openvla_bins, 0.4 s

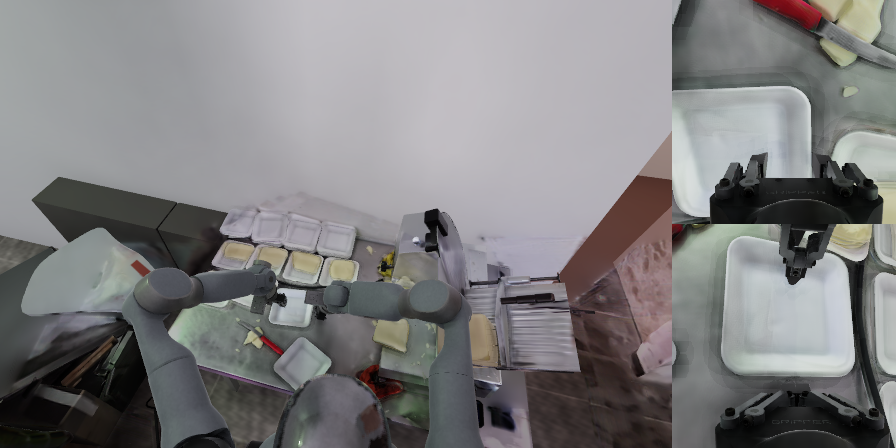R -80 323 1347, -30 33 89, 13 -91 38, 0. L -220 308 1358, 7 47 88, -98 -12 14, 46. Camera 1248, 2 -66 -75

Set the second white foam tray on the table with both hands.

130 129 128 128 128 128 0 127 128 128 128 128 128 114
